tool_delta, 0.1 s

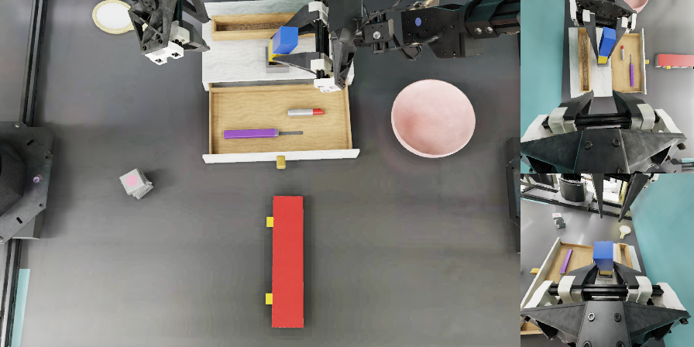R 8 706 378, -93 37 6, -1 -17 98, 26. L -108 656 378, 51 86 1, 2 0 -100, 43. Camera 804, -3 97 24, 100 4 0

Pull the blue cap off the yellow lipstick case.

R501496496500501500489 L500500500500500500501
